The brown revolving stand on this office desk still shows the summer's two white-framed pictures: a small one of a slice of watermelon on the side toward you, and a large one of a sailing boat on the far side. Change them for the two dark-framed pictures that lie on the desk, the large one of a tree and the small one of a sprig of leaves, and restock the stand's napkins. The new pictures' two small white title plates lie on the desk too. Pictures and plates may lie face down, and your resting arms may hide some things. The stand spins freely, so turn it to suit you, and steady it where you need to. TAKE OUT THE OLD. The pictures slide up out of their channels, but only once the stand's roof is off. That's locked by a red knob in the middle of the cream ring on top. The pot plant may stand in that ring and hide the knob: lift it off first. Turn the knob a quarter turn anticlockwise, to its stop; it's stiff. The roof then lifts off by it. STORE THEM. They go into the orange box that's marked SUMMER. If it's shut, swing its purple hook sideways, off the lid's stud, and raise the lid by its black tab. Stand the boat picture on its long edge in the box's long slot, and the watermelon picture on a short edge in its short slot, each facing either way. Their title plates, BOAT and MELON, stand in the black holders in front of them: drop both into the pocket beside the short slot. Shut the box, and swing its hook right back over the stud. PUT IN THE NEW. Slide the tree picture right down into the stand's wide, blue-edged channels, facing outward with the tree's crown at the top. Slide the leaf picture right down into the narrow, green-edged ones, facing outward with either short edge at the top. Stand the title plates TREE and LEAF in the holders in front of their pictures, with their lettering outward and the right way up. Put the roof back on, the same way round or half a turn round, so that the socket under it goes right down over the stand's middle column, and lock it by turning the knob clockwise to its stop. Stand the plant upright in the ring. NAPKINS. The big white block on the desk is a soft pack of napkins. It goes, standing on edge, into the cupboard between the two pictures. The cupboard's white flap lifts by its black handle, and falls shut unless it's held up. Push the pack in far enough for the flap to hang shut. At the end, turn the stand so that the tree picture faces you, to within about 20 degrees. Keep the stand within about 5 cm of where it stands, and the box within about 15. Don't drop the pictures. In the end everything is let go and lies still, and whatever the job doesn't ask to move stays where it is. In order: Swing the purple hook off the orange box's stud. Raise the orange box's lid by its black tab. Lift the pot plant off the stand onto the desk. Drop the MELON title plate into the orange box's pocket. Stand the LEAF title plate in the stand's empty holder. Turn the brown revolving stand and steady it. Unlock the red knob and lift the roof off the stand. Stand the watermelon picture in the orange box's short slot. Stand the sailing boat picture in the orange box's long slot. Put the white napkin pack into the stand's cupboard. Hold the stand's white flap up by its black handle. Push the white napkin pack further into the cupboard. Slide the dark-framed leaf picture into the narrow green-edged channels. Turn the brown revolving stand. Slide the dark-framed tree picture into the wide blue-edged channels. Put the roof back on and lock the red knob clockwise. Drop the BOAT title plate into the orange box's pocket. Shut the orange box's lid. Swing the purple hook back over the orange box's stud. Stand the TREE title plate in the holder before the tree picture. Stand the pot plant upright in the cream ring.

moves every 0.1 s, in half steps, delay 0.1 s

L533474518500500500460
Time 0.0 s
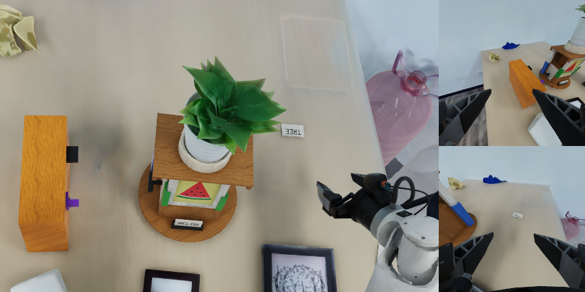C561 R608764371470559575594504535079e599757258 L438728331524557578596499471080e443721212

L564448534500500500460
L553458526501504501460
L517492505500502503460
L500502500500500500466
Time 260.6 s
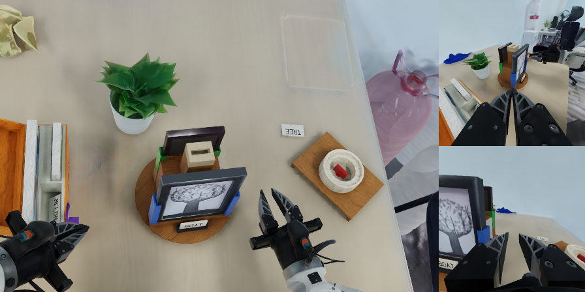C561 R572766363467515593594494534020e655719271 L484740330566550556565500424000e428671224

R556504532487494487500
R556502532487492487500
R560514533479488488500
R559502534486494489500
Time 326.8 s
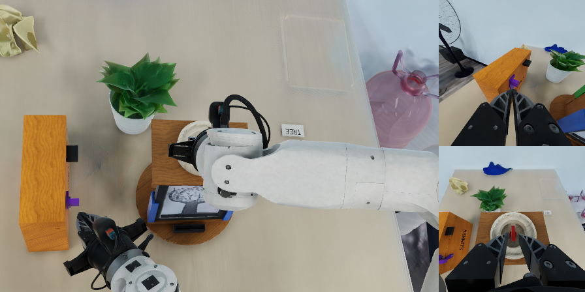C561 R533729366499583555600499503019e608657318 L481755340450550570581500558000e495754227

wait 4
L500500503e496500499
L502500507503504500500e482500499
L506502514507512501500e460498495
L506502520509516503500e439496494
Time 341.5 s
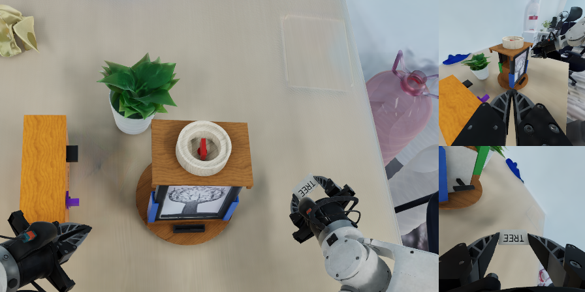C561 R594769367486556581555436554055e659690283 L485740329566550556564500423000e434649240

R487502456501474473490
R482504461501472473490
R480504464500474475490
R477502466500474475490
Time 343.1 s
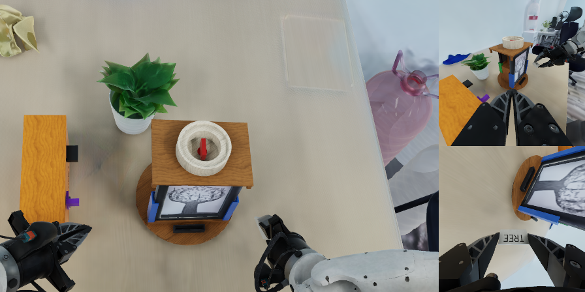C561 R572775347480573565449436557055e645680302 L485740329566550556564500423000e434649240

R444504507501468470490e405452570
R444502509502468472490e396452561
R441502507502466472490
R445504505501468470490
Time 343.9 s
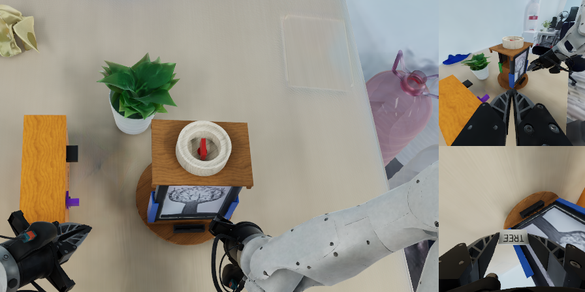C561 R553778349486581557410466527055e609664320 L485740329566550556564500423000e434649240

R444502507502468472490
R448502505501472473490
R456502505501476479490
R463502503503480483490
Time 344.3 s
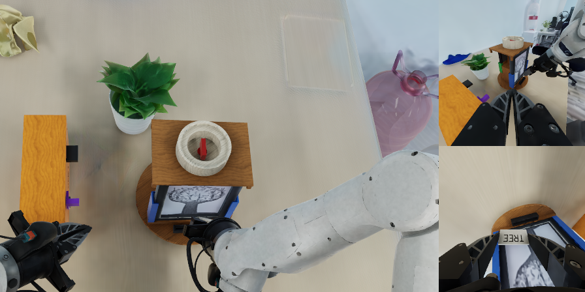C561 R543779350491584554402484509055e592660321 L485740329566550556564500423000e434649240

R479502502501488490490e459490491
R480502500500490492490
R484500502501490490490
R482500502500490492490
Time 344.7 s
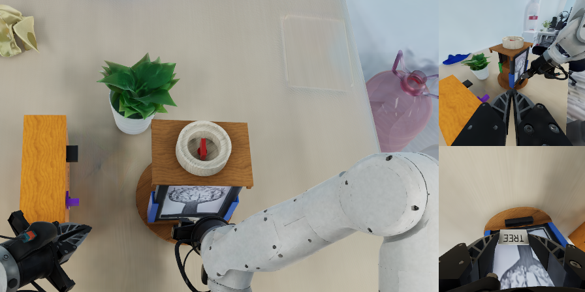C561 R539780351493584554400492500055e583658319 L485740329566550556564500423000e434649240

R484502502500492492490
R486500503501494493490
R484500499500492494490
R484500499500492494490
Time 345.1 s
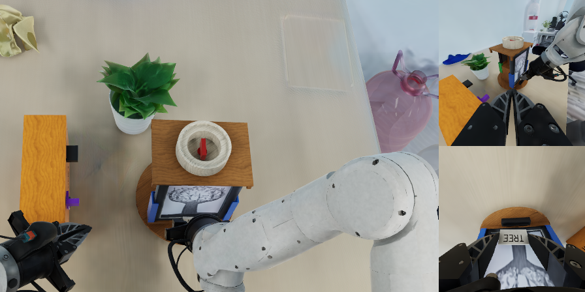C561 R537780351495584553400497495055e579658318 L485740329566550556564500423000e434649240

R489500500500494494490
R493500499
hold
hold
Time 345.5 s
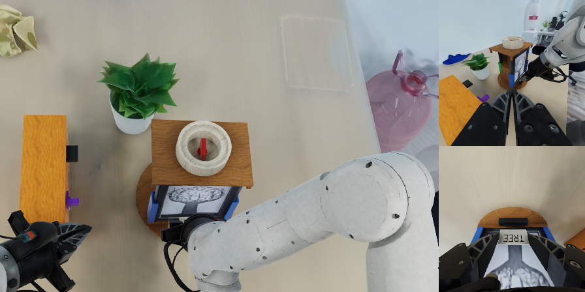C561 R535780352495585553400500492055e577658318 L485740329566550556564500423000e434649240

hold
R500506494
R501512490497500500490
R503514489
R501514493
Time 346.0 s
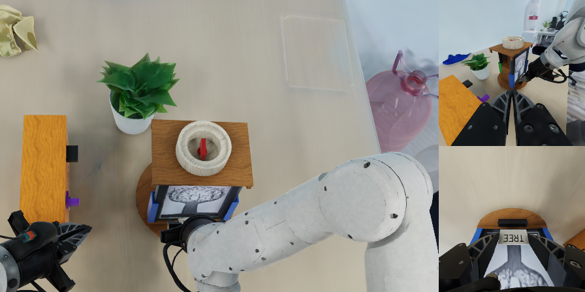C561 R535781351495585553400500492055e577658318 L485740329566550556564500423000e434649240

R501514496
R500516497
R501516499
R501512499
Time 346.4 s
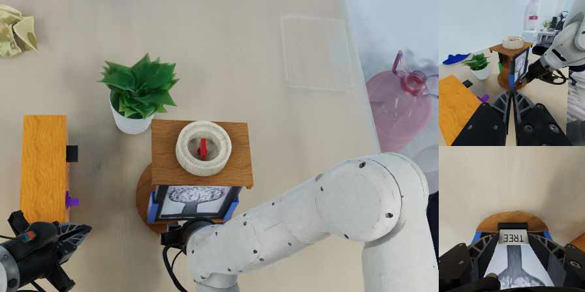C561 R535783351495585552400500492055e576660318 L485740329566550556564500423000e434649240

R501512496
R503516491499502496490
R507516481496502493490
R510516481497502494490
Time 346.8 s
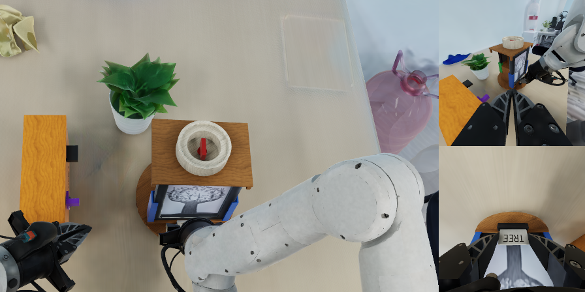C561 R535784350497585553400501493055e575661318 L485740329566550556564500423000e434649240

R505510486
R505510486
R507510487
R507510487
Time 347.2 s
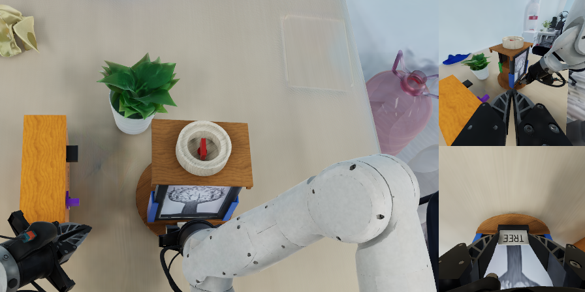C561 R535784350498584553400502493055e574661318 L485740329566550556564500423000e434649240

R507510487
R507510487
R507510487
R505514486494500500490
R505518486493498502490
R507520487493498502490
R505516486493500502490
R505512486
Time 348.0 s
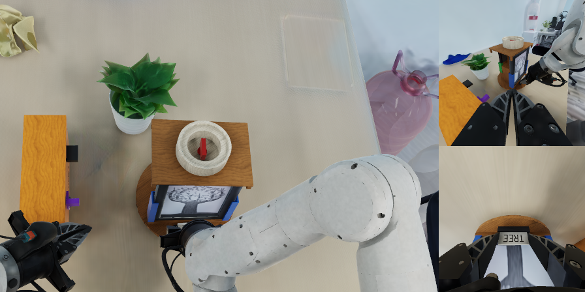C561 R535786350496585552400500492055e575662319 L485740329566550556564500423000e434649240

R504512487
R504510487
R504510487
R504510487
R505510486
R505510486
R504510487496500499514
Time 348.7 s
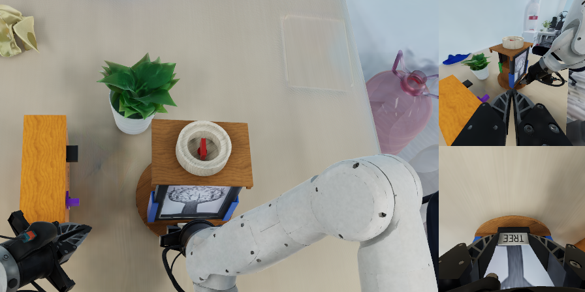C561 R535786350496585552400500492055e575662319 L485740329566550556564500423000e434649240

R504510487496500499513
R504510487496500499511
R503504494
R501502496
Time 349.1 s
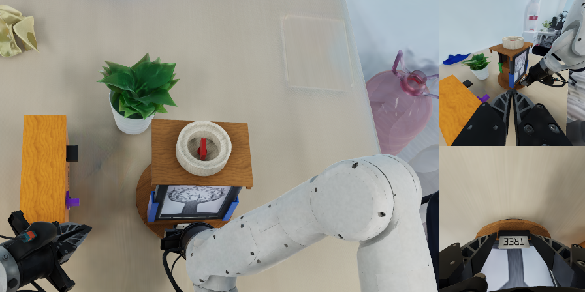C561 R535787349496586550400500492066e576662319 L485740329566550556564500423000e434649240

hold
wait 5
R513468490500500503500
R525436477501502504500
R551416496503506511500
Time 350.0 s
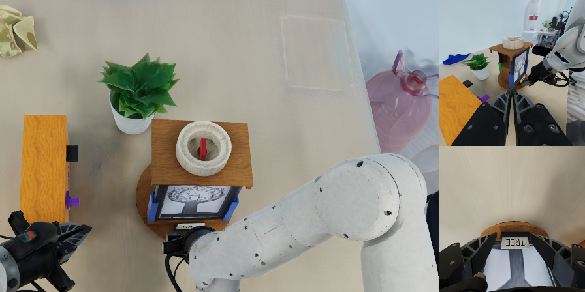C561 R536786346496587549400500492066e577661319 L485740329566550556564500423000e434649240

R568414513503508517500
R581414523503512517500
R580414521505512518500
R580414524506512520500
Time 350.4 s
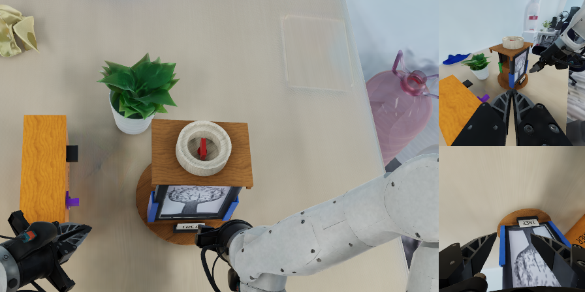C561 R550769345489586550401490497066e596646313 L485740329566550556564500423000e434649240

R580414524503512520500
R574414527505512521500
R574410530506512523500e600454396
R574410530505512521500e591464388
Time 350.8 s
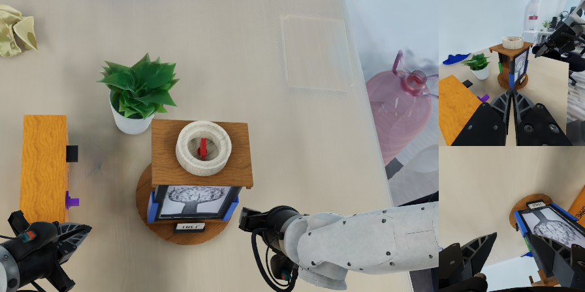C561 R567755348482584551403477504066e618636298 L485740329566550556564500423000e434649240

R574408536509512520500
R571408536509512522500
R570410531507510521500
R571406536507510521500
